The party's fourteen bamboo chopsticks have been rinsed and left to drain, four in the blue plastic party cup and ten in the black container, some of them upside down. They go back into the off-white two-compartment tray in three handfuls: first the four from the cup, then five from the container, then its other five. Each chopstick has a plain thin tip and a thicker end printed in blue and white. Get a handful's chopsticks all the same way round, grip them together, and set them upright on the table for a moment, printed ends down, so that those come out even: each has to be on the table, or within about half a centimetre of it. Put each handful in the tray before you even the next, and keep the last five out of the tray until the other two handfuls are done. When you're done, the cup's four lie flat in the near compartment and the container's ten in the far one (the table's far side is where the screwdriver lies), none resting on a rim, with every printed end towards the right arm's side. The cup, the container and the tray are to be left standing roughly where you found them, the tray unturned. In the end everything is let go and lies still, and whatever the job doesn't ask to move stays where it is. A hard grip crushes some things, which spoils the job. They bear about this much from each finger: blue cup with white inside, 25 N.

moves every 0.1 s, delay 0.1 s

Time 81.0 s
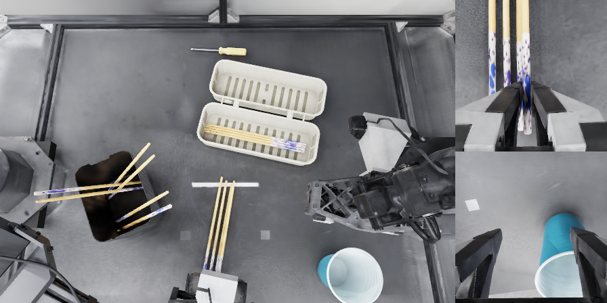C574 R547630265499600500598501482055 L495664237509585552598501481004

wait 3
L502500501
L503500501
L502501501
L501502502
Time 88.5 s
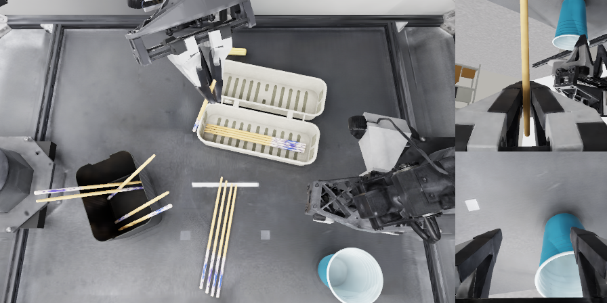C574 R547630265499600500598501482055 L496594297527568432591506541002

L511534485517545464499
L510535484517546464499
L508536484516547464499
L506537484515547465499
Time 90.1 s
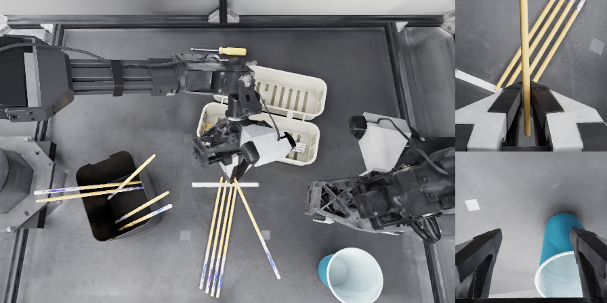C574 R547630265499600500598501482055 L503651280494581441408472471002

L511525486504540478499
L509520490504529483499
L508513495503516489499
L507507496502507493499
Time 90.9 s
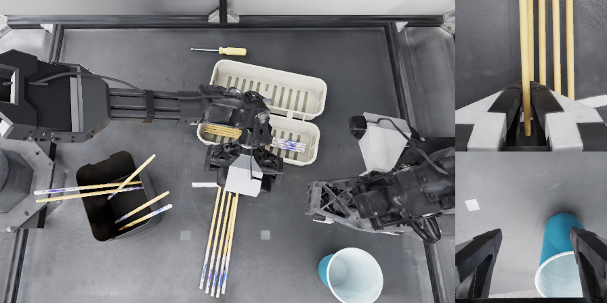C574 R547630265499600500598501482055 L504665276487585449402496518002

L505492497501501497499
L505491496500502497499
L505491496500502497499
L504492497
L503493498
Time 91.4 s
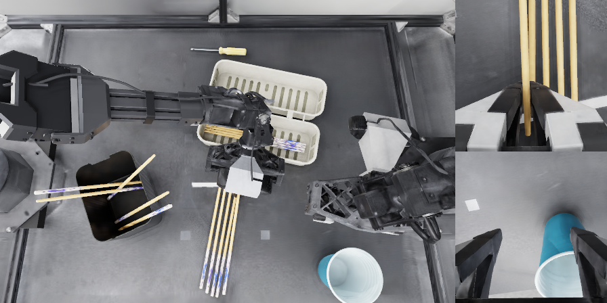C574 R547630265499600500598501482055 L505665276488585449402497519002

L502494501
L502494501
L502495500
L501496500
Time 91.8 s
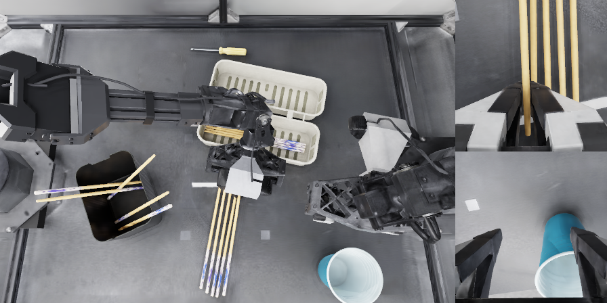C574 R547630265499600500598501482055 L506664275488585449402498520002

hold
hold
hold
hold
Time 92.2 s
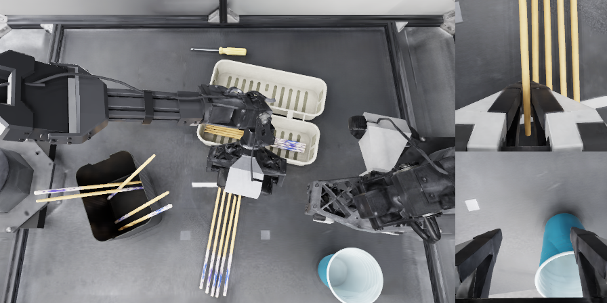C574 R547630265499600500598501482055 L506663275489585449402499520002

hold
L499501499
L498501497500501500499
L498500497
L498501497
L497505497
L497508498
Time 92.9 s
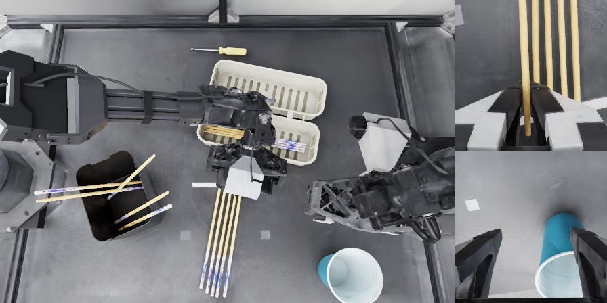C574 R547630265499600500598501482055 L506663275489585449402500520002

L498507498
L498507498
L497506499500501501516
L497506498500501501516
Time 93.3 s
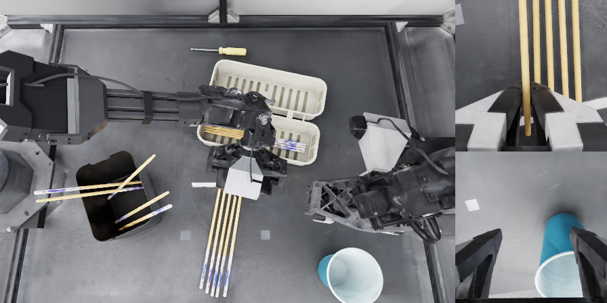C574 R547630265499600500598501482055 L506663275489586449402500521004

L497506498500500502511
L497506499
L498494499501501500500
L499481500
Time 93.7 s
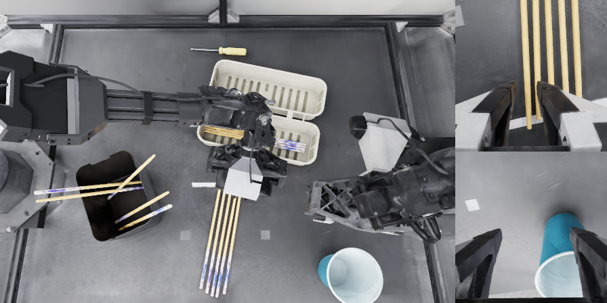C574 R547630265499600500598501482055 L506663275489586449402500521016

L490461502504505496500
L481444503508510492500
L469432505513517487500
L459429507517522484500
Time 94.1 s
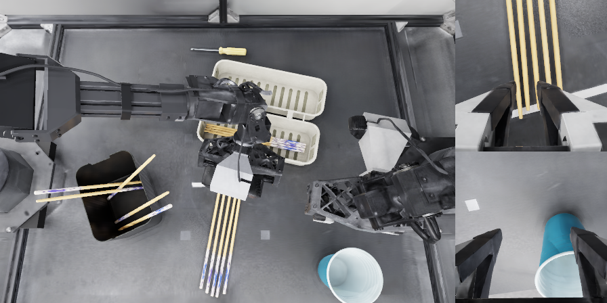C574 R547630265499600500598501482055 L502650276490589456405504529016

R489502497 L449431509520524482500
R478504493 L444436511521525481500
R457507486 L437447513523527482500
R441509480 L432458514524529483500
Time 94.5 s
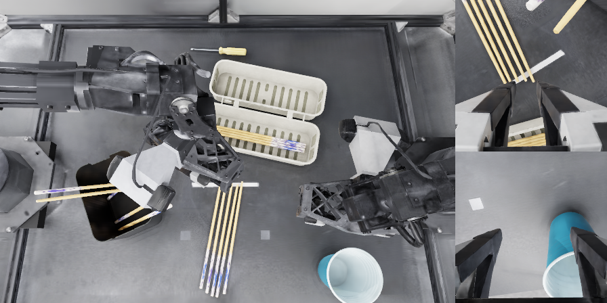C574 R543631263500600500598500482055 L484625278502598479421515560016

R429511476 L438476515526533482500
R424512475 L448489516528536481500
R423515475499501503500 L468500512524530485500
R424518475499501504500 L485505508518522489500
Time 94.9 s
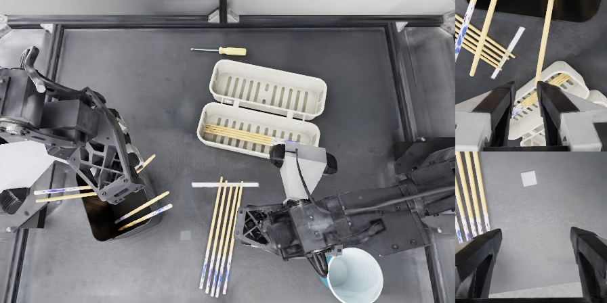C574 R518637255500600500598500482055 L463614283524597503456508589016

R431525477499501503500 L496508506510511495500
R439531479500501501500 L500508504505505499500
R459533487 L502508504503501502500
R476530492500501500500 L502508503502500502500
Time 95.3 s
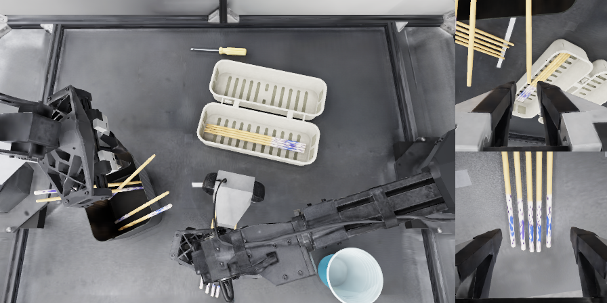C574 R496649248500600500598500482055 L460613284534594510470501595016

R489520496 L503508502
R495512499 L503508502
R497502499 L502507501
R499498499 L502504502
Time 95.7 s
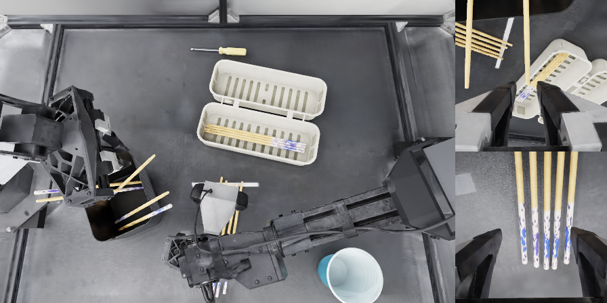C574 R492658247500600500598500481055 L460614284533594511470500595016

R500496500 L501503501
R500495500
R501496500
R500495500
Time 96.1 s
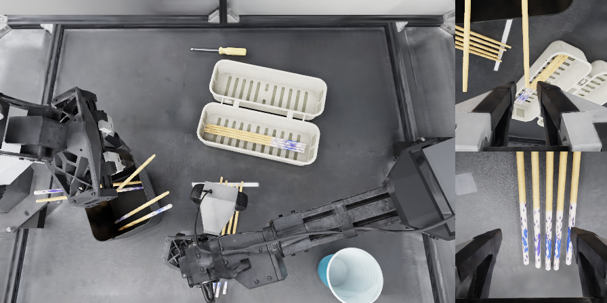C574 R492658247500600500598500481055 L461615285532594511470499595016

R500496501
R499495500
R499495500
R499494500
R499494499
R499495499
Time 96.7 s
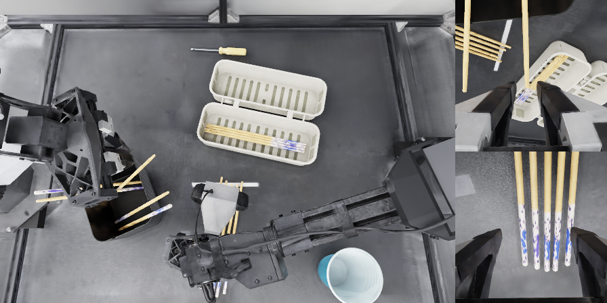C574 R493658247500600500598500481055 L461615285532594511470499595016

R499497500
hold
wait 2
R504501502501500505500
R509503504501500511500
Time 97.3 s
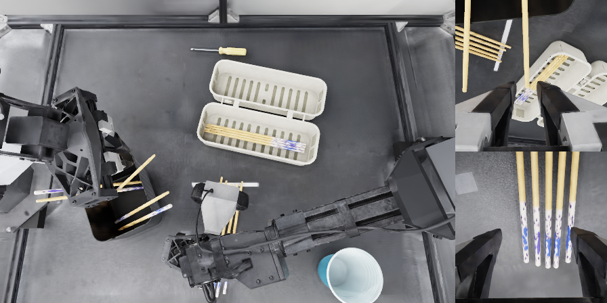C574 R493657247499600500598501481055 L461615285532594511470499595016

R512515505501499511500
R514529505502498508500
R510528504502499504500
R505519502
